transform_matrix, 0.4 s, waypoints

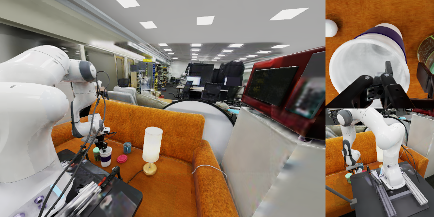R 389 258 133, -1 -13 -99, -1 99 -13, 38. Camera -58 -446 821, 88 34 -34, 39 -92 9
matrix: -1.000 -0.008 -0.006 0.389 -0.007 0.991 -0.134 0.258 0.007 -0.134 -0.991 0.133; gripper: 0.038

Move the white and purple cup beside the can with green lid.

matrix: -1.000 -0.001 -0.010 0.390 0.000 0.991 -0.135 0.266 0.011 -0.135 -0.991 0.199; gripper: 0.047
